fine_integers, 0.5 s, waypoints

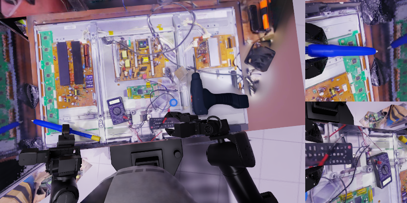R 183 -130 42, 3 58 -81, 100 -6 0, 50. L 204 341 41, 38 44 -81, 91 -33 25, 26. Camera 273 -61 760, 2 -2 -100, -11 -99 2
18293,-12955,4171,-19282,-18105,-6184,4965,20357,34113,4055,-22914,-17396,-9042,2565

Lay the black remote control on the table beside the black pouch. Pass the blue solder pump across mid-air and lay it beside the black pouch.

18361,-12973,7751,-19296,-18142,-6219,629,20468,32998,7726,-22938,-17374,-9139,0
